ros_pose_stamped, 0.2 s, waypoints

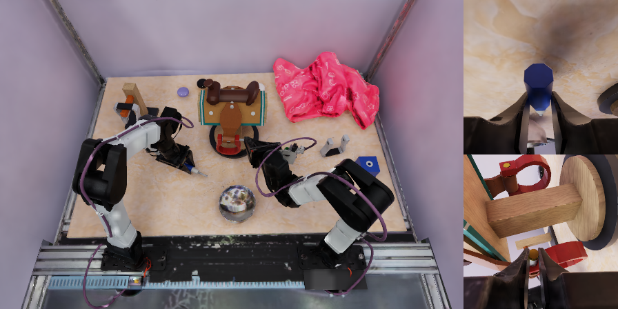R 353 -61 124, 95 22 -23, -24 3 -97, 11. L 301 152 33, 0 -15 -99, 90 -44 6, 22. Camera -161 -26 951, 49 2 -87, 0 -100 -3
right_pose: {position: {x: 0.3527, y: -0.0606, z: 0.1239}, orientation: {x: -0.594, y: 0.513, z: -0.364, w: 0.502}}
right_gripper: {position: 0.0114}
left_pose: {position: {x: 0.3005, y: 0.1517, z: 0.0331}, orientation: {x: 0.848, y: 0.525, z: -0.042, w: 0.064}}
left_gripper: {position: 0.0220}

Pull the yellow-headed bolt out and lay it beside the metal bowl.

right_pose: {position: {x: 0.3511, y: -0.0591, z: 0.1222}, orientation: {x: -0.599, y: 0.511, z: -0.361, w: 0.500}}
right_gripper: {position: 0.0000}
left_pose: {position: {x: 0.2818, y: 0.1530, z: 0.0141}, orientation: {x: 0.851, y: 0.515, z: -0.085, w: 0.048}}
left_gripper: {position: 0.0089}
